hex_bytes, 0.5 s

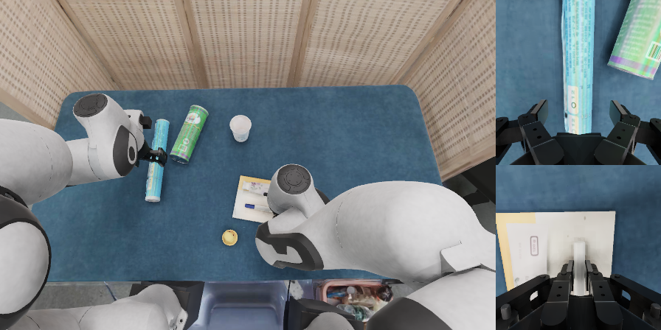R 88 847 168, -1 100 0, -18 0 -98, 13. L -319 790 307, 2 100 -1, 100 -2 -1, 74. Camera 878, -1 93 36, 100 1 0

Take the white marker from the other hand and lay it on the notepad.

7FE803834800800800FEA80D7FF8918397FD7E721E
